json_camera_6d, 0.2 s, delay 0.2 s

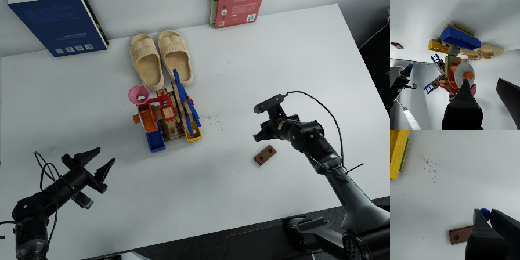R 226 -16 848, -14 -12 98, 90 -44 7, 19. L -253 77 748, 51 -52 68, -81 -57 16, 47. Camera 930, 0 -29 -96
{"right": {"position": [0.226, -0.016, 0.848], "rotation": [-0.424, -0.890, -0.169, 0.895, -0.440, 0.069], "gripper": 0.019}, "left": {"position": [-0.253, 0.077, 0.748], "rotation": [-0.305, 0.634, 0.711, -0.807, -0.569, 0.161], "gripper": 0.047}}

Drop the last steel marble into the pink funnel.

{"right": {"position": [0.173, -0.090, 0.797], "rotation": [-0.430, -0.838, -0.335, 0.884, -0.466, 0.030], "gripper": 0.006}, "left": {"position": [-0.253, 0.077, 0.748], "rotation": [-0.305, 0.634, 0.711, -0.807, -0.569, 0.161], "gripper": 0.047}}
